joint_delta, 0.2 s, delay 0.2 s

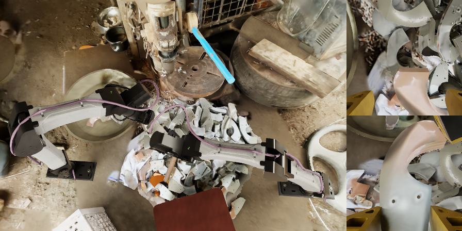R joints 81 144 126 -31 22 17, 155 117 233, 46 54 -70, 81 -58 8, 38. L joints -55 102 79 -51 -4 -38, 233 186 257, 21 -19 -96, -30 -95 12, 62. Camera -81 0 1021, 39 7 -92, 7 -100 -4

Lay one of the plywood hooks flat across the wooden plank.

R506276180607528535462 L580429493452539610499
